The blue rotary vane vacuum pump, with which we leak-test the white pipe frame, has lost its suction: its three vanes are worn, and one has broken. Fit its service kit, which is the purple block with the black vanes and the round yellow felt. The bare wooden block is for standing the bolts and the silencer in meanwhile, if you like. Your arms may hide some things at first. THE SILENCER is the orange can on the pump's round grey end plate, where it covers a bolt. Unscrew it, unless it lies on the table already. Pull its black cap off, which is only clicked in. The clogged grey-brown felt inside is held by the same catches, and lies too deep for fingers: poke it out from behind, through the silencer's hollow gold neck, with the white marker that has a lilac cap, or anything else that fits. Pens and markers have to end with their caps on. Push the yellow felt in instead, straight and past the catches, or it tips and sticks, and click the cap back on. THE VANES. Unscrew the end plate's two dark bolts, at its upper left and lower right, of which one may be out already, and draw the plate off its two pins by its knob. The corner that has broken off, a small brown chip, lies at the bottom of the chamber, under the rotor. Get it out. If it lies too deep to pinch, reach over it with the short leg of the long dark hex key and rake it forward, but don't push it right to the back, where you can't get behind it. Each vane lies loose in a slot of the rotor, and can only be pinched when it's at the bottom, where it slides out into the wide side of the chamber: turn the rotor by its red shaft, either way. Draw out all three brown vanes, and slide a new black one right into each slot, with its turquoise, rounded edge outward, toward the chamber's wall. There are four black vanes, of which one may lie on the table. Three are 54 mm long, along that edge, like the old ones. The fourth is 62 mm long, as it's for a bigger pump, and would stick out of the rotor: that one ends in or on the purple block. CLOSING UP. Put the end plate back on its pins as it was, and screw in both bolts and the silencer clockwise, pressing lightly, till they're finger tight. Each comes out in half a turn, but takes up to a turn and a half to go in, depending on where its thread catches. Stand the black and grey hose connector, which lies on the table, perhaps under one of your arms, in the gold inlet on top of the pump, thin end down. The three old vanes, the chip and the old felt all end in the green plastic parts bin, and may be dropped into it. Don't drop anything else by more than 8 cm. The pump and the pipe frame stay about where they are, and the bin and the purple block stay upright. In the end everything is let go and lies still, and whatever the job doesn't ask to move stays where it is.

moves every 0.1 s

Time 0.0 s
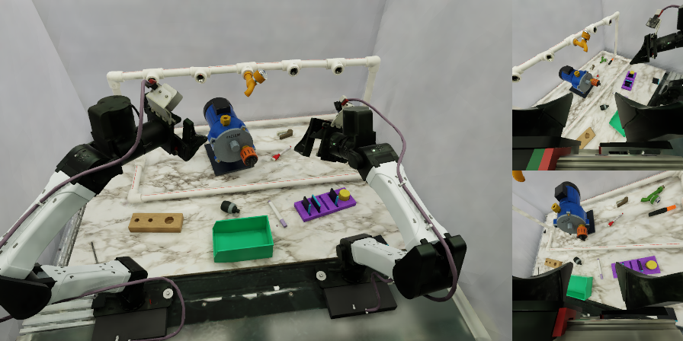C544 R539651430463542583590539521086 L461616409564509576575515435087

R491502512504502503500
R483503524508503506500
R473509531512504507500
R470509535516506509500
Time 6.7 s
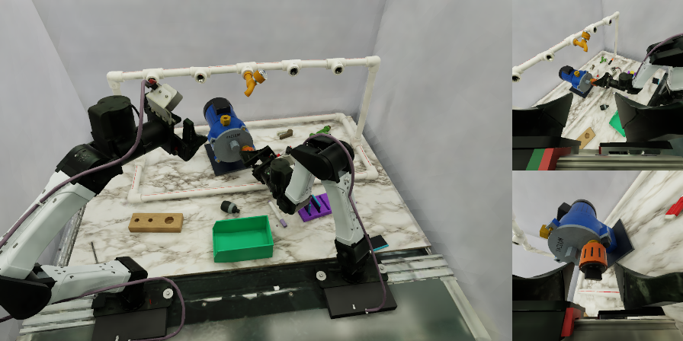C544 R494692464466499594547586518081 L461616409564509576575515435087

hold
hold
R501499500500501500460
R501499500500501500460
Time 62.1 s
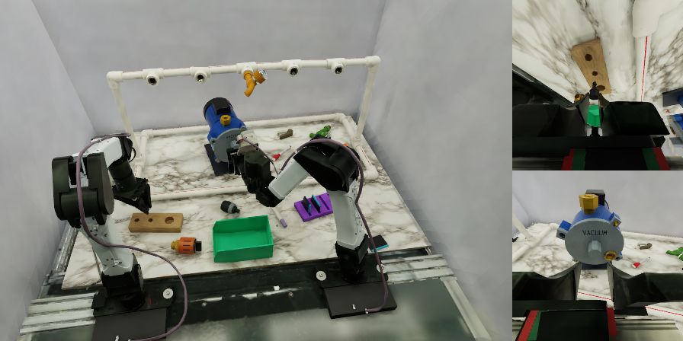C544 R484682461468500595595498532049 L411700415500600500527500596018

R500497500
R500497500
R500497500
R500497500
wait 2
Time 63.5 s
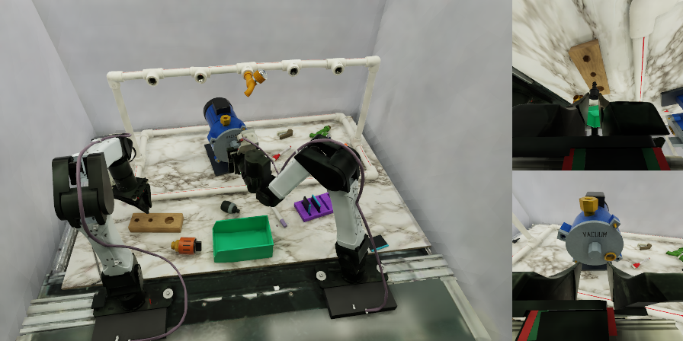C544 R484681461468499595595498532049 L411700416500600502528498596018

R498501506 L500517497
R497501509 L500519496
R497501511 L500520496
R495500512 L500520496
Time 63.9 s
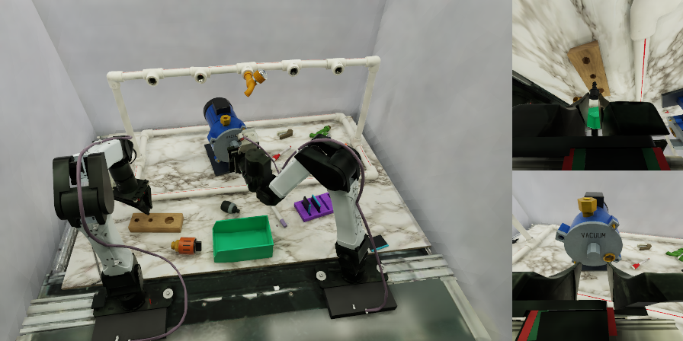C544 R484681461468499595595498532049 L411702416500600502528498596018

R494501510 L500517496
R494503507 L500514496
R495506506 L500512496
R496507505 L501512496
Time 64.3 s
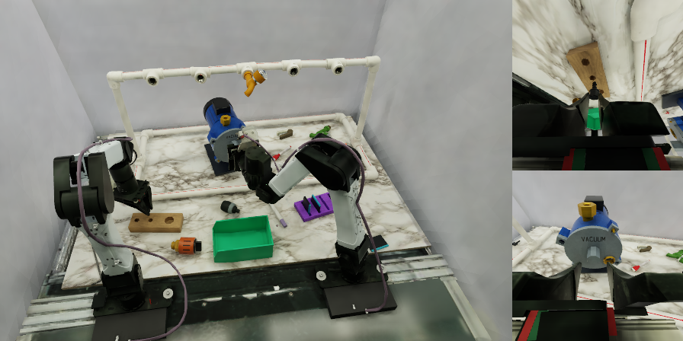C544 R484679463468498595595499532049 L411703416500600502528498596018

R496507505 L501512495
R496507505 L501510496
R496507505 L500506498
R498507503 L500502500
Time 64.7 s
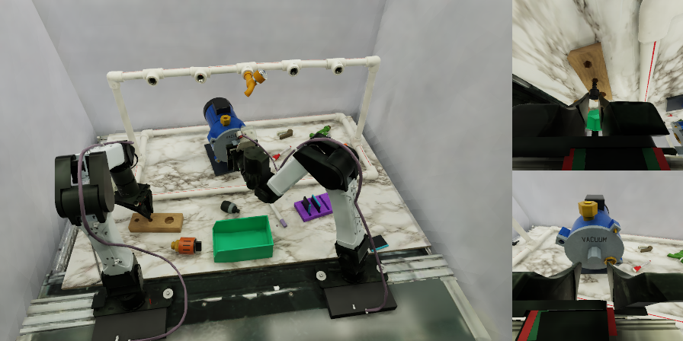C544 R483680464468498595595498532049 L411706415500600500528500596017

R499504501
hold
hold
hold
R498499506
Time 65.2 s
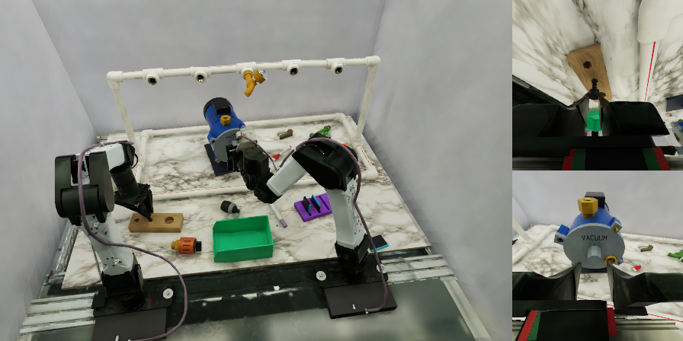C544 R483681464468499595595498532049 L411706415500600501528499596017

R497499510
R496499512
R498501508
R498502506
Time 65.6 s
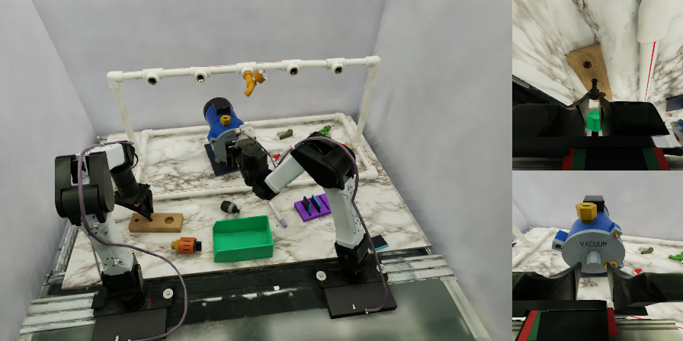C544 R482680467469498595595498531049 L411706415500600501528499596017

R497502506
R497502508
R497502509
R497503507
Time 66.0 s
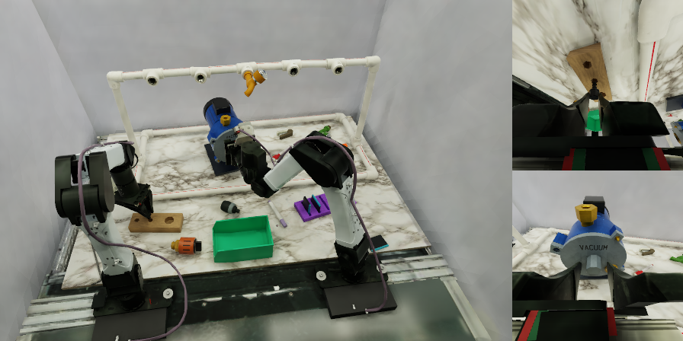C544 R481680470468498595595498532049 L411706415500600501528499596017

R498502504
R499502502
R499502500
hold
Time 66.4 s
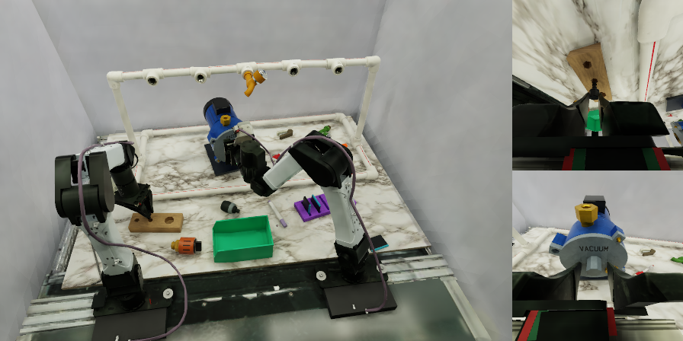C544 R481680470468499595595498532049 L411706415500600501528499596017

hold
R500501500500500500460
R500501500500500500460
R500501500501500500463
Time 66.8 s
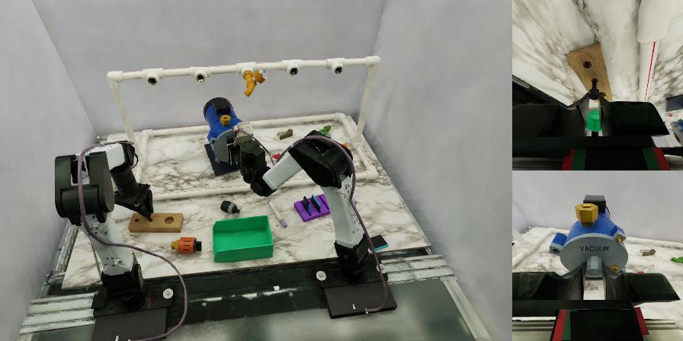C544 R481680470468499595595498532028 L411706415500600501528499596017

R500501500500500500473
R500501500500500500473
R500501500500500501473
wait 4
L499501500500499500490
L499502500501497499490
L499502501
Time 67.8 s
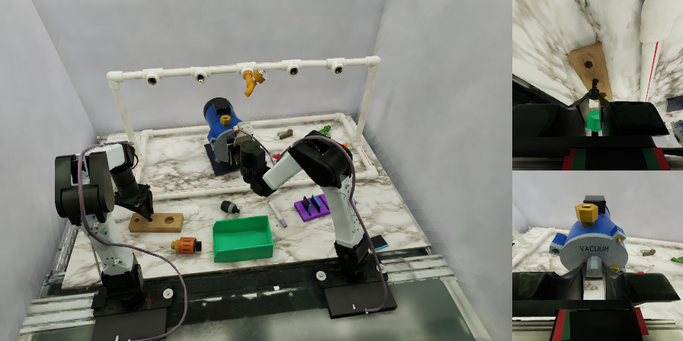C544 R481680470468499595595498532028 L412707415500600499527501596017

L499501502
L499499505
L499499505
L499499505
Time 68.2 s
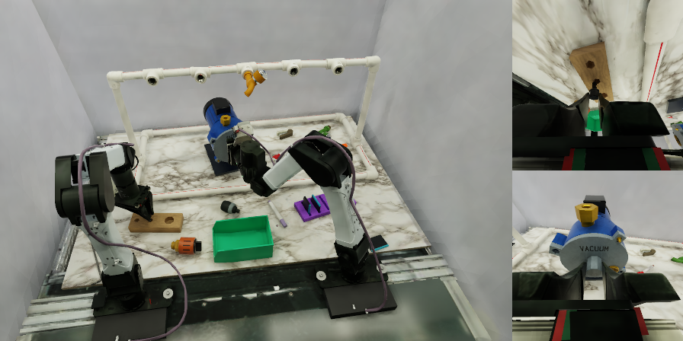C544 R481680470468499595595498532028 L412707414500600499526501597017

L499499505
L500502505
L500505504
L500505502
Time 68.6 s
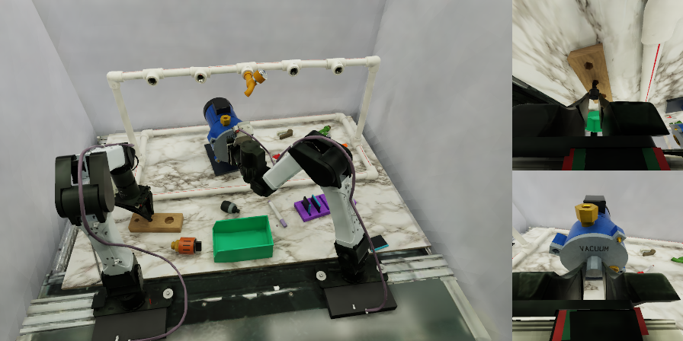C544 R481680470468499595595498532028 L412708415500600500526500597018

L500506502
L500507502
L500506502
L500508502
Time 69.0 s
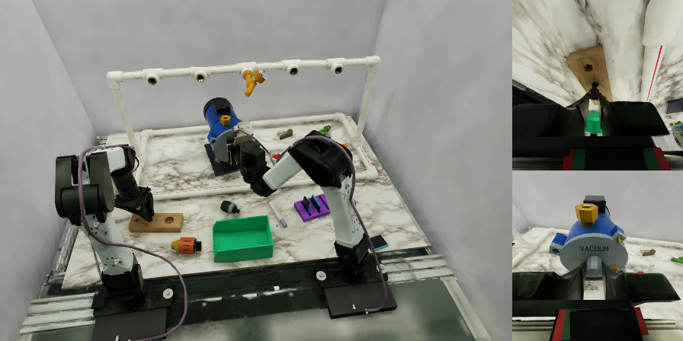C544 R481680470468499595595498532028 L412709415500600501526499597018

L500509502
L500509501
L500510501
L500512501
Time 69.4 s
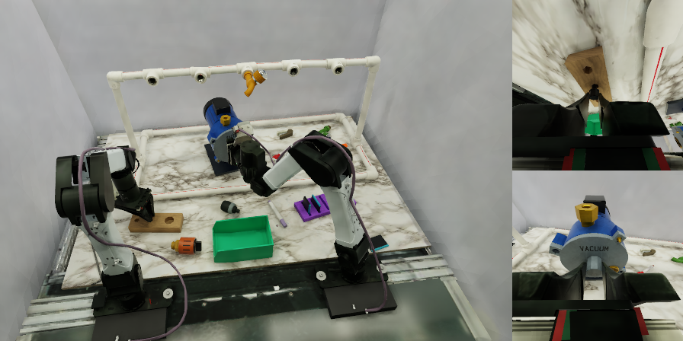C544 R481680470468499595595498532028 L412710415500600502526498597018

L500511501
L500509500
L500507501
L501507500
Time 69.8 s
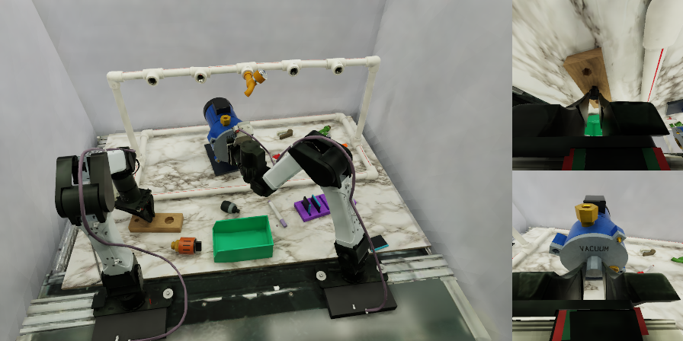C544 R481680470468499595595498532028 L412711415500600503526497597018

L501507500
L501507500
L500506499
L500503500
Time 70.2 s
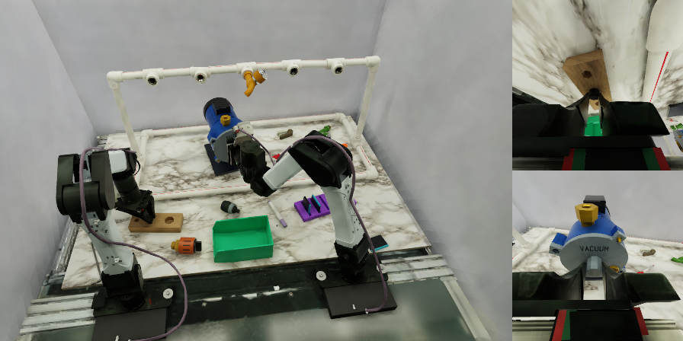C544 R481680470468499595595498532028 L412713415500600501526499597018

hold
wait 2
R501501496 L500500500500500500517
R503501493 L500500500500500500517
R504501489 L501500500500500500516
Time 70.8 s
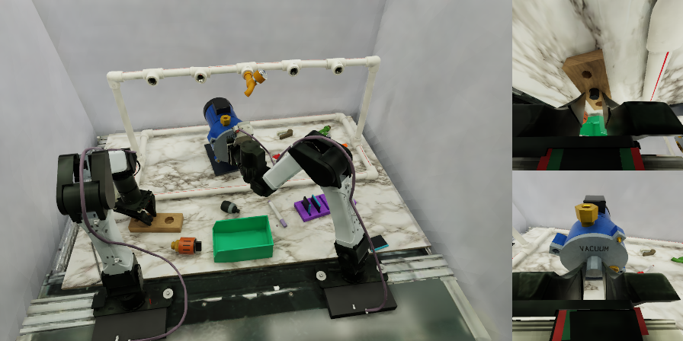C544 R481680470468499595595498532028 L412713415500600501526499597032

R505502486
R509501479
R511500473
R516497462
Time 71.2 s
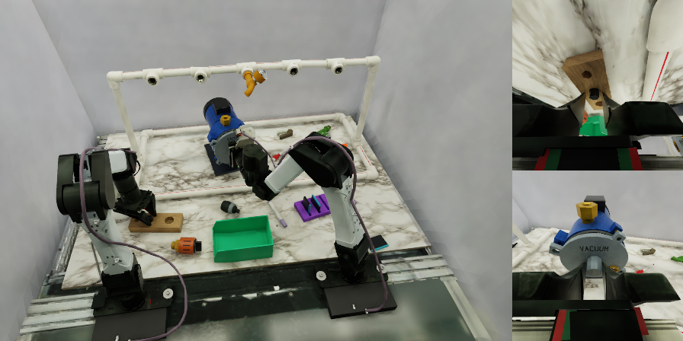C544 R482681467467497594594499533028 L412713415500600501526499597033

R518494455
R523492459494506503490 L500490500
R524479469493511510490 L499480499
R527469484492517517490 L499465499
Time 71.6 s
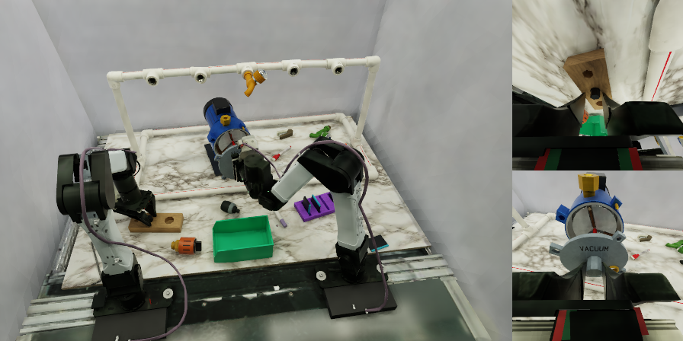C544 R486685455470507595595498530028 L412712415501600500525500597033

R531471492490520520490 L499451501
R525481496491516516490 L500455502
R525489498489515515490 L500468499
R524488500489516517490 L501482494
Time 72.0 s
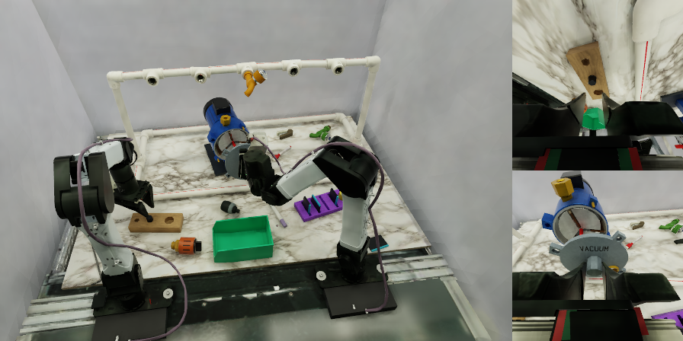C544 R492683454481514597598509518028 L412703416500600502525498597033

R526483503488518520490 L501488495
R529477507488521522490 L500489498
R530477508488521523490 L500489500
R532482507487522522490 L499489501
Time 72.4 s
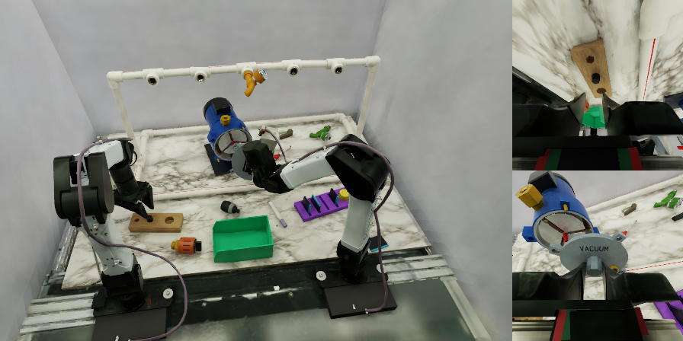C544 R499684456494529596597526498028 L412702415501600499525501597033

R533487506486521521490 L499491502
R532489505486521520490 L499494502
R531489506486520520490
R529488506487519521490
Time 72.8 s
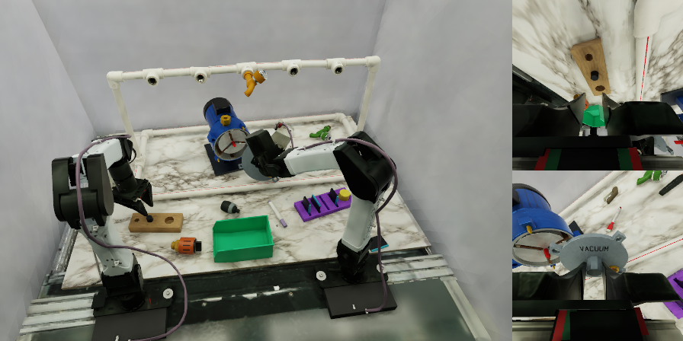C544 R508686459507545589589537475028 L412700415500600501525499597033

R528488507487519521490
R528489507487519521490
R527490508487519520490
R527493508486518519490
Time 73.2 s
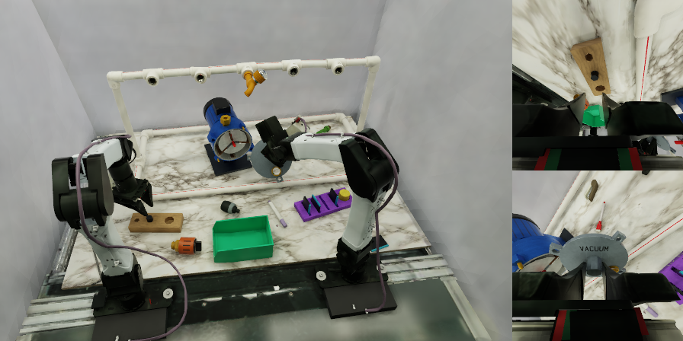C544 R516685462513557581577545456028 L412700415500600501525499597033

R526498509486518518490
R526504509484518517490
R525507510484517517490
R525506510484517517490
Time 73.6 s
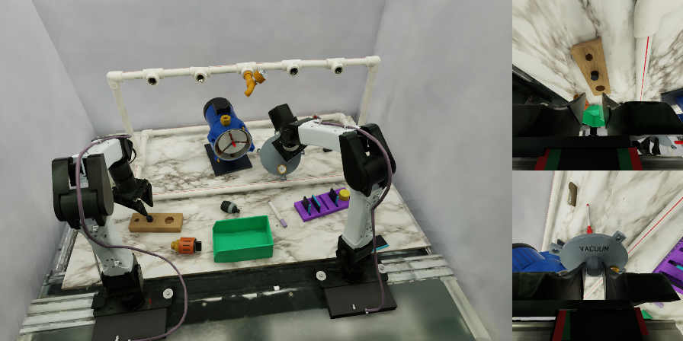C544 R526688467516573567558548434028 L412700415500600501525499597033

R525504511484517516490
R524502512484517516490
R524503513484517516490
R525504511484518515490
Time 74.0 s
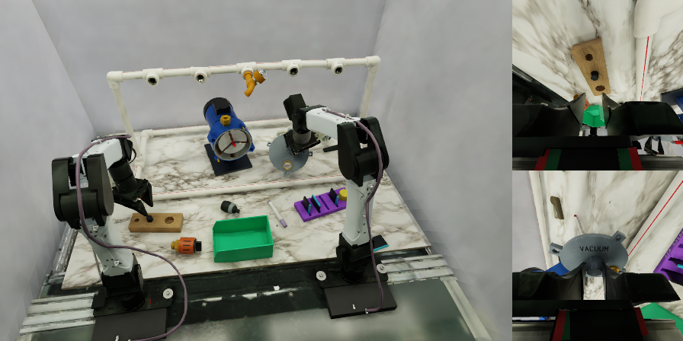C544 R535690474514585552538544418028 L412700415500600501525499597033

R525505510483518515490
R525505510482518514490
R525505511482517514490
R525506510482517514490
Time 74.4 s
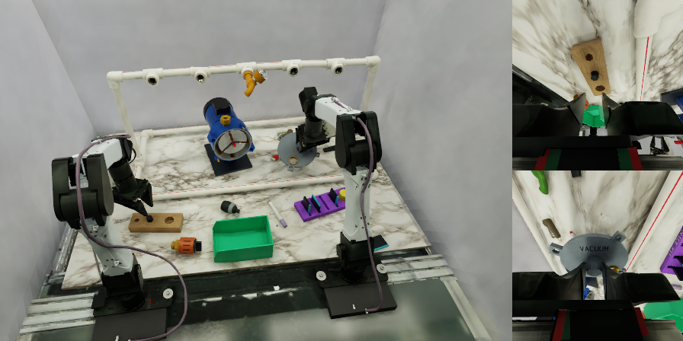C544 R544694482510593536516534407028 L412700415500600501525499597033

R525507509481518514490
R525507509480518513490
R521515506480516511490
R517522501480513509490
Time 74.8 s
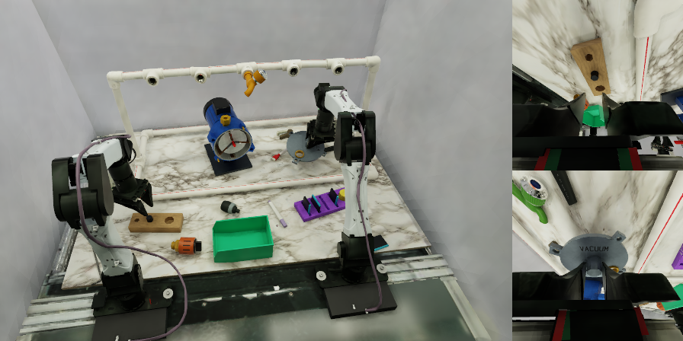C544 R552698490504597523499523403028 L412700415500600501525499597033

R509519490483509507490
R501519485485505504490
R497514483489503503490
R496510487492502502490
